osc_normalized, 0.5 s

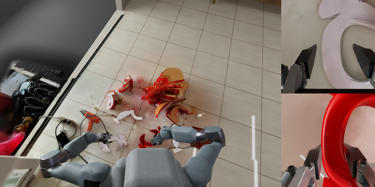R 237 -108 56, -13 22 -97, 88 48 0, 34. L 279 299 44, 10 -49 -87, -98 -19 -1, 57. Camera 71 37 1482, 43 -1 -90, -1 -100 1

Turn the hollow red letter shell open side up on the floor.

[-0.003, 0.004, -0.004, 0.000, 0.000, 0.000, 0.70, 0.000, 0.000, 0.000, 0.000, 0.000, 0.000, -0.14]
